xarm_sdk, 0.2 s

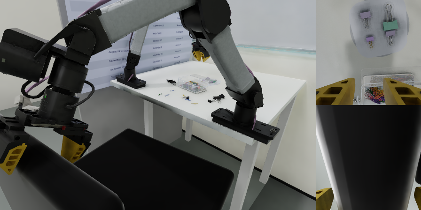R -535 -171 94, -51 -11 -85, 83 17 -53, 88. L 308 73 126, 10 -7 -99, -15 -99 6, 31. Camera -556 -500 330, 62 66 -43, 73 -69 0
right.set_servo_cartesian([-535.3, -171.0, 93.7, -148.3, 0.3, 101.7])
right.set_gripper_position(789)
left.set_servo_cartesian([308.2, 72.6, 126.0, 176.7, -6.5, -8.4])
left.set_gripper_position(276)

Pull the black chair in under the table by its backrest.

right.set_servo_cartesian([-536.6, -173.7, 77.2, -150.1, 1.2, 101.2])
right.set_gripper_position(779)
left.set_gripper_position(278)
